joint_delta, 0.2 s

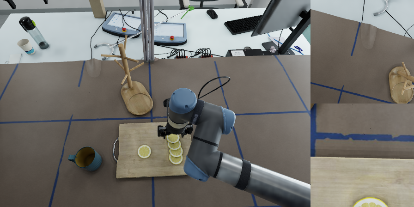R joints 33 -47 79 -83 111 64, 486 -103 34, 0 0 -100, 2 -100 0, 78. L joints -78 -153 -72 -58 -135 -33, 761 339 474, -1 0 -100, 25 -97 0, 88. Camera 230 -11 759, 51 -2 -86, -5 -100 0

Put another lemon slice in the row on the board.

R497502499497495496470 L500500500500500500499
